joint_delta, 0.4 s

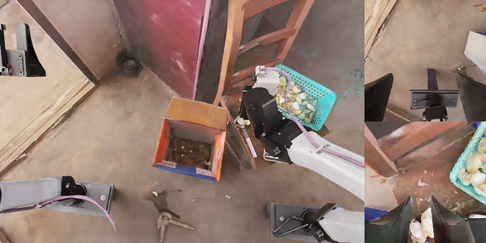R joints 40 94 45 7 28 25, 347 -154 73, 82 7 -57, 6 -100 -4, 25. L joints 11 86 110 -87 5 9, 280 407 308, 46 0 -89, 1 -100 1, 87. Camera 67 -1 735, 27 7 -96, 10 -99 -4

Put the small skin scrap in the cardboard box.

R499562509534512499499
